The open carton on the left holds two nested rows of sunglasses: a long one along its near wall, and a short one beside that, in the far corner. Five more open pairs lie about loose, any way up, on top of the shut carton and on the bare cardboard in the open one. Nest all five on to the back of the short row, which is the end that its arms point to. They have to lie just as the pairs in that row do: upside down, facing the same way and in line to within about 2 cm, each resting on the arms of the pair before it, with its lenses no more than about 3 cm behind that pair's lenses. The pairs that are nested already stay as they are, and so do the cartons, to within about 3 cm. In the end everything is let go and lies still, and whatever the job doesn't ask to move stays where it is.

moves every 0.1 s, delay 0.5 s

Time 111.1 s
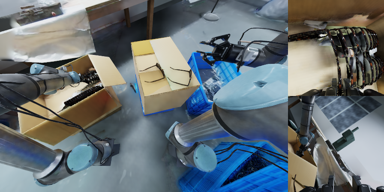C563 R568571353405498530518417552034 L364674379536586537582452531012

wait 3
L500498499
L499497498
L498493497
L496490496
L495486495
L493483494
L493481493
L492480492
L494478494
L496477496
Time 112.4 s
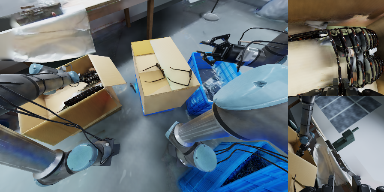C563 R568571353405498530518417552034 L363673378536586536582452531011

L497476498500500500524
L499476499500500500524
L499481499500500500524
L500487500500500500524
L500492500500500500514
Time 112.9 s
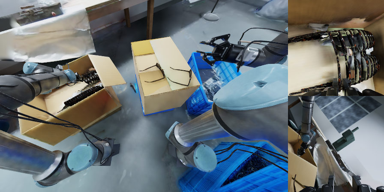C563 R568571353405498530518417552034 L361668376536586537582452531011

L500495500
L500497500
L500498500
hold
L497490499
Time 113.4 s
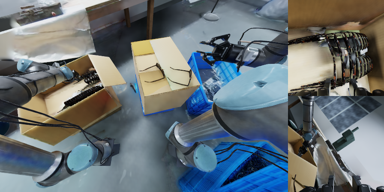C563 R568571353405498530518417552034 L361662376536586536582452531035

L490466497
L481433491501501499500
L475399483502501498500
L473376473502500497500
L479398475502500497500
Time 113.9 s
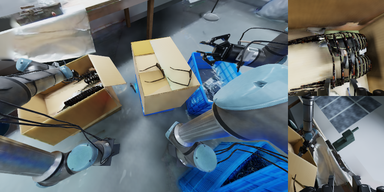C563 R568571353405498530518417552034 L361661376536586536582452531035

L483402471502500497500
L489423474
L493445480
L496465487
L498482493
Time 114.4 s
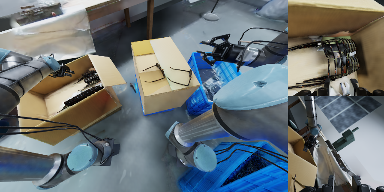C563 R568571353405498530518417552034 L356644373537585537582451530035

L499492497
L499497499
hold
hold
hold
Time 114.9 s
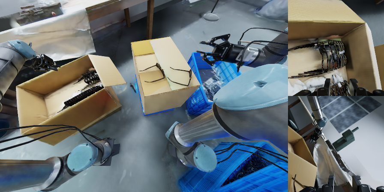C563 R568571353405498530518417552034 L352618366539584538581449530035

hold
hold
hold
hold
hold
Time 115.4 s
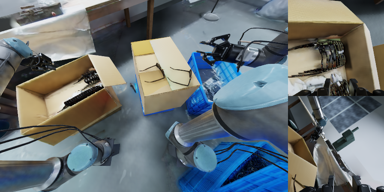C563 R568571353405498530518417552034 L351616365539584539581449529035

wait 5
L504499502
L515499508498501500500
L533500518496502501500
L556499529493503501500
L580498539490504502500
L605497546489505503500
L628497549487506505500
L605497538490504504500
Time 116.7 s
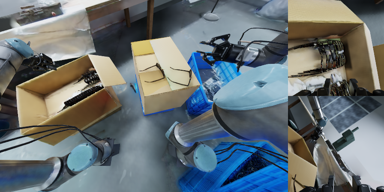C563 R568571353405498530518417552034 L352617365539584538581449530035

L620496535490505506500
L637494530490505507500
L612494522492504506500
L633493517492504507500
L599494510495503506500
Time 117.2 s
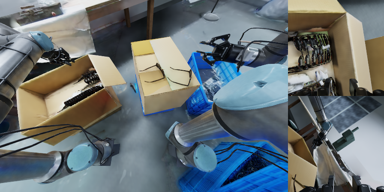C563 R568571353405498530518417552034 L378617377539588527583454531035

L623493504495504507500
L644491495495504509500
L620492494496503507500
L639490484497504509500
L602491485498503506500
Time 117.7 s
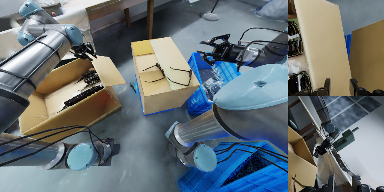C563 R568571353405498530518417552034 L414617386534593516587462532035

L620489475499503507500
L634487463501503508500
L609489468501502506500
L619487457502502507500
L621486448503503506500
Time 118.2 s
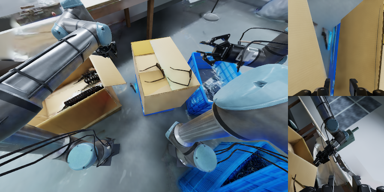C563 R568571353405498530518417552034 L448615386528595510591470530035

L595488457503502505500
L597488450503502504500
L591487447504502503500
L587487445504502503500
L576488448504502502500
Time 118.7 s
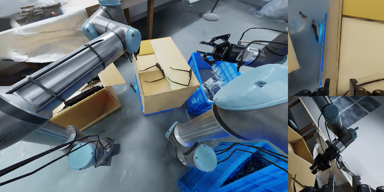C563 R568571353405498530518417552034 L488613376520598509594478527035

L558490459503501501500
L537493472
L521495484
L511496492
L505496496
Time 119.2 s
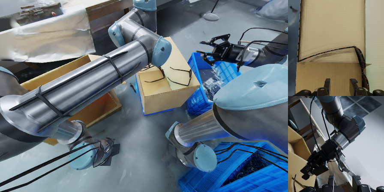C563 R568571353405498530518417552034 L517610361516598512595482525035

L503497498
L501497499
L500498500
hold
hold
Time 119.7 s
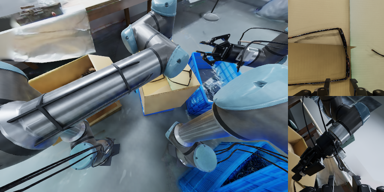C563 R568571353405498530518417552034 L528608353515598513596482524035

hold
hold
L506516509
L519545523501500500500
L525561529
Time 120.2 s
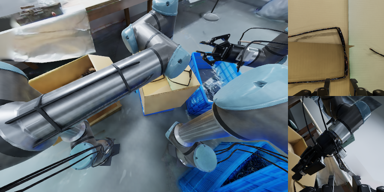C563 R568571353405498530518417552034 L529607353515598514595482524035

L522556525
L515541518
L508525510
L504514505
L502508502
L501505501
L500503500
hold
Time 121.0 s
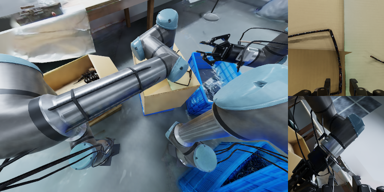C563 R568571353405498530518417552034 L535620359515598515595481523035

hold
hold
hold
hold
L500499500501500500466
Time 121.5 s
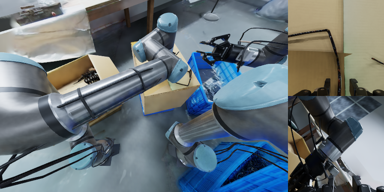C563 R568571353405498530518417552034 L535622360515598515595482523035

L500499500501500500466
L500499500501500500466
hold
L501499500500500500476
L501500500500500500490
hold
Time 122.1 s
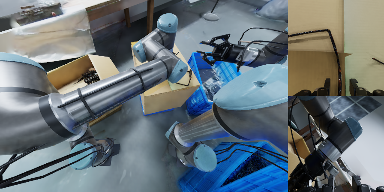C563 R568571353405498530518417552034 L535623360515598515596482523035

hold
hold
hold
hold
hold
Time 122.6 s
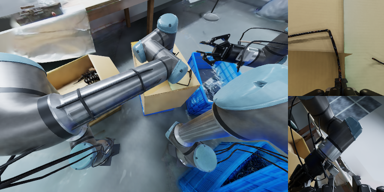C563 R568571353405498530518417552034 L535623360515598515596482523005

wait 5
L497486503
L488455510
L478425516499500500496
L474416516
L478432512
L484454507
L491474503
L495486501
L498493501
L499496500
hold
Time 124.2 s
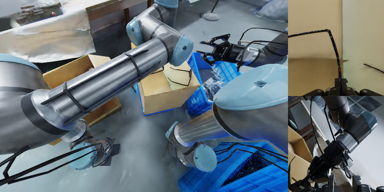C563 R568571353405498530518417552034 L530605364515598514596482523005

hold
hold
L501502500
L501503500
L500503500
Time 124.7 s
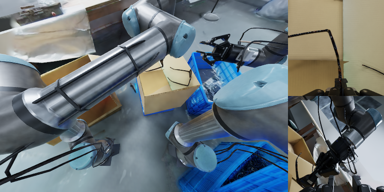C563 R568571353405498530518417552034 L529600364515598514596482523005

L500502500
hold
hold
hold
hold
L496501503
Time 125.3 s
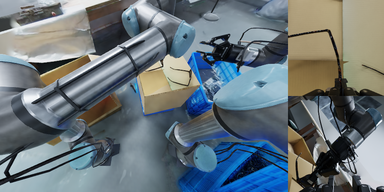C563 R568571353405498530518417552034 L529600365515598514596482523005

L483503511499499499496
L463506522
L438510535498498498496
L411512546497497496496
L385515553497497495496
L404512542497497496496
L385514543498497495496
L367516540498497493496
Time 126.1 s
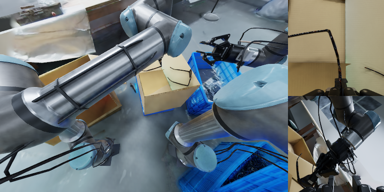C563 R568571353405498530518417552034 L525601367515598514595482524005

L390513531499497494496
L368514528500497493496
L401510518500497494496
L377512514502497493496
L355514507503496492496
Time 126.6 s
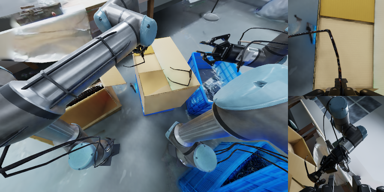C563 R568571353405498530518417552034 L496605381519598511594479527005

L379511503503497493496
L360513494505496492496
L397509493504497494496
L379510483506496493496
L365511473508495493496
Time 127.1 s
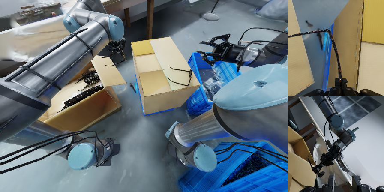C563 R568571353405498530518417552034 L464609388524596511592474530005

L390508475507496494496
L381509465508495494496
L380509457510495495496
L406507464508496496496
L404506458509495496496
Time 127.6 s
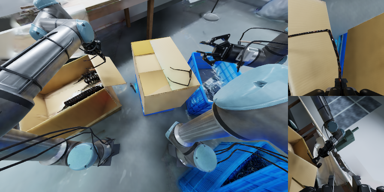C563 R568571353405498530518417552034 L422613388531594516588465533005

L410505454510495497496
L414505452510495497496
L425504455509496498496
L444503464507497499496
L464502476505498499496
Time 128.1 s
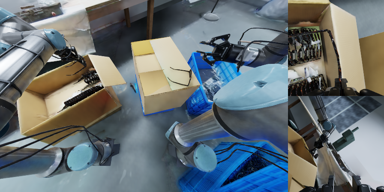C563 R568571353405498530518417552034 L386617378536590526584457534005

L479500486503499500496
L489500493
L495499496
L498499498
hold
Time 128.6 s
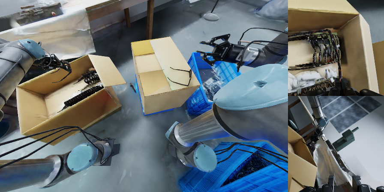C563 R568571353405498530518417552034 L364618366537586535581452533005

hold
hold
hold
hold
hold
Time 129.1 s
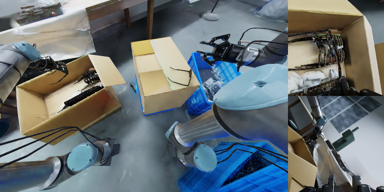C563 R568571353405498530518417552034 L359618363537585537581451533005

L498511505
L494539515
L490577526
L488615533
L491601528
L493614524
L497612517
L499598512
L500572507
L501546503
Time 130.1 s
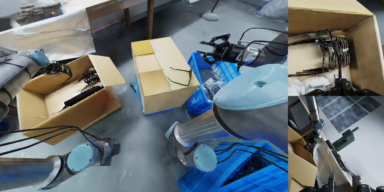C563 R568571353405498530518417552034 L357633368536585537581451533005

L501525501
L501513501
L500507500
L500504500
L500503500
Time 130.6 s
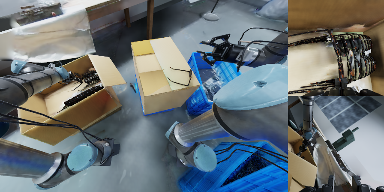C563 R568571353405498530518417552034 L355661373536585537581451533005

hold
hold
hold
hold
hold
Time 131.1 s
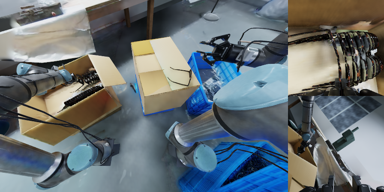C563 R568571353405498530518417552034 L355667373536585537581451533005

L502501501
L503504502
L504507503
L505509504500500501496
L506511505
L506512505
L505512505
L505511505
L504510504
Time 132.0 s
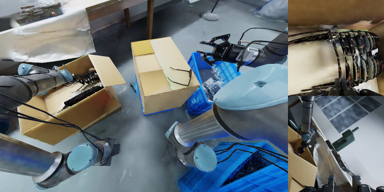C563 R568571353405498530518417552034 L356668374536585537581451533005

L503508503
L502506502
L501504501
L501502501
hold
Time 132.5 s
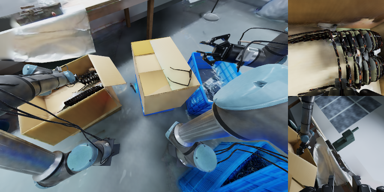C563 R568571353405498530518417552034 L358671375536586537581452533005

L500501500500500500514
L500500500500500500507
L500500500500500500507
L500500500499500500507
hold
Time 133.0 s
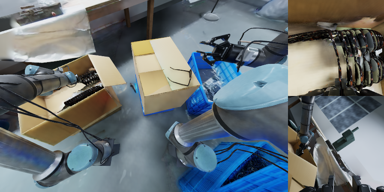C563 R568571353405498530518417552034 L358673376536586537581452533005

hold
hold
hold
hold
hold
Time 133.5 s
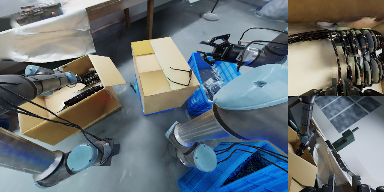C563 R568571353405498530518417552034 L358674376536586537581452533013

hold
hold
hold
L499498499
L499497498
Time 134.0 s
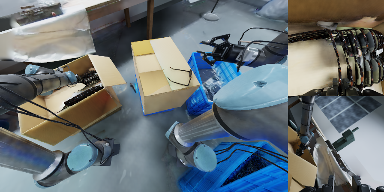C563 R568571353405498530518417552034 L358674376536586536581452533011

L497493497
L496490495
L494486494
L493483493
L492481492
L492480492
L494479494
L496478496
L497477497501500500523
L498477498501500500523
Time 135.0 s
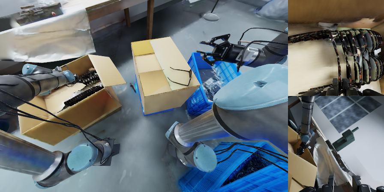C563 R568571353405498530518417552034 L357671374536586536581452533011

L499482499501500500523
L499487500500500500523
L500492500500500500514
L500496500
L500497500
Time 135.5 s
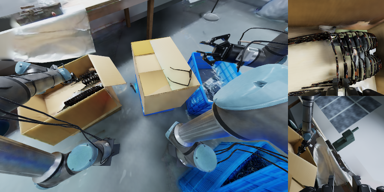C563 R568571353405498530518417552034 L356665373536586536581452533011

hold
L496489499
L489466496
L480433491501500498500
L474399482502500498500
